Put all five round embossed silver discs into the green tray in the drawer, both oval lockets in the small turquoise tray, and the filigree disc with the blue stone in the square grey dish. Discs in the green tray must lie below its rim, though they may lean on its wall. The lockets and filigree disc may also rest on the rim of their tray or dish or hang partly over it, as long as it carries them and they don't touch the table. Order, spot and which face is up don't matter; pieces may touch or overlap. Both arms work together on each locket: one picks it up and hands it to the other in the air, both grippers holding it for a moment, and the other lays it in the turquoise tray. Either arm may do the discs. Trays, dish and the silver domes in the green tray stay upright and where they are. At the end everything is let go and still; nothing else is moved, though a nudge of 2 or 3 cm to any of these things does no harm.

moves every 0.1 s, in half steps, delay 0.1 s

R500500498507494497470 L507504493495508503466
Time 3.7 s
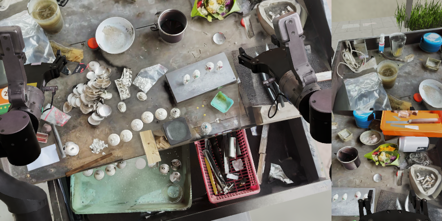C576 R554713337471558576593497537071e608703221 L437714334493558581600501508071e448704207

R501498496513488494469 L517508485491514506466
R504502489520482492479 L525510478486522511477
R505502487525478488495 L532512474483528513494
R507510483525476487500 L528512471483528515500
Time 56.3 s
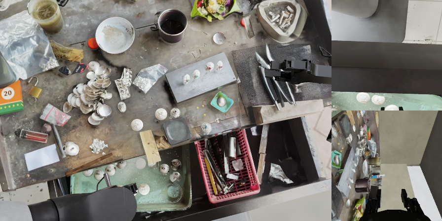C576 R559708321401500511500400500040e639651262 L475775263496599516405501469028e418658238

Re504510491 L500518498
L502518498
L502512498
L502506498
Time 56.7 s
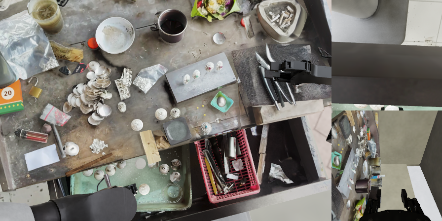C576 R559708321401500510500400500040e639652261 L475777263496599515405501469028e418660237

hold
hold
hold
hold
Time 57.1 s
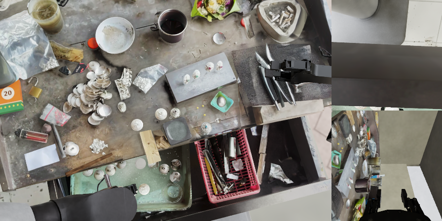C576 R559708321401500511500400500040e639652261 L475777263496599515405501469028e419661238

L500500500500500500514
L500498500500500500509
L500476500500500500506
L500454500
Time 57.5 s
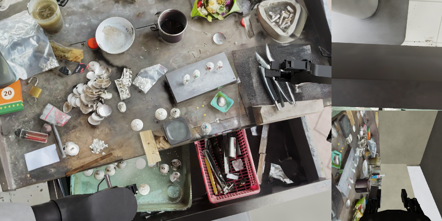C576 R559708321401500510500400500040e639652261 L475776263496599515405501469036e418659237

L500420502
L500396502e464450475
L501386506e465446471
L501386506
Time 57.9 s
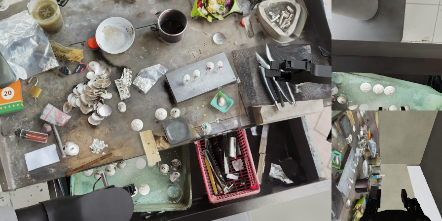C576 R559708321401500510500400500040e639652261 L475758262496599514405500469036e413651234

L510386514
L519388520
L539424532500510498500
L553460541498518498500e538464558
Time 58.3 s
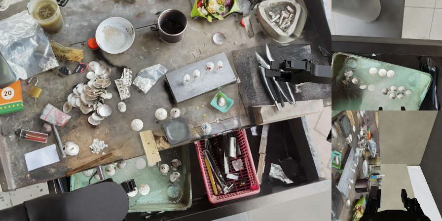C576 R559708321401500510500400500040e639652261 L479738264497599514404501471036e412642235

L557476544498518500500e550464569
L554484547498518502500
L558494546498516502500
L562498547498516502500
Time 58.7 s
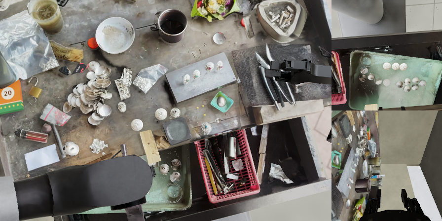C576 R559708321401500510500400500040e639652261 L491735273498599511401500483036e421637246

L540500526498510500500e545476539
L537500528498510500500e548472536
L543500539497514504500
L561500544496516501500
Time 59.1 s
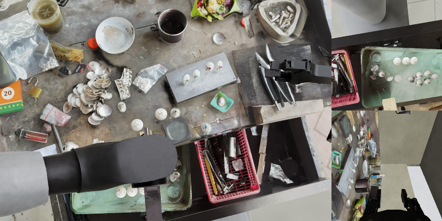C576 R559708321401500510500400500040e639652261 L500736279499600508400499492036e431635254

L540498526498510500500
L538498526498508500500e544484523
L550500534496512499500e562484528
L558498546498516502500
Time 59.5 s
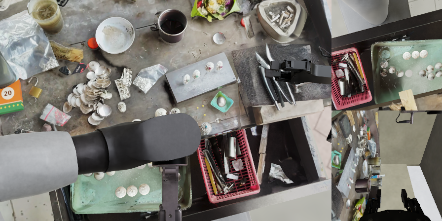C576 R559708321401500510500400500040e639652261 L510736285500600505400500501036e441634260

L535500527498510502500
L540500526498510500500
L545502531496512499500
L551500532496510499500
